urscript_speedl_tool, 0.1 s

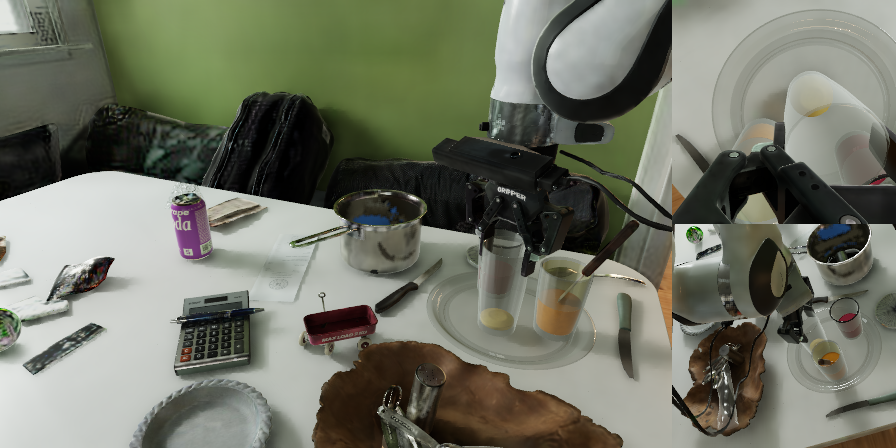R 223 309 519, 0 100 0, -56 0 83, 64. Camera 428, -1 43 90, 100 3 0

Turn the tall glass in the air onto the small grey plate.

speedl(in_tool([0.000, 0.000, 0.000, 0.00, 0.00, 0.00]), a=5)
rq_move(185)
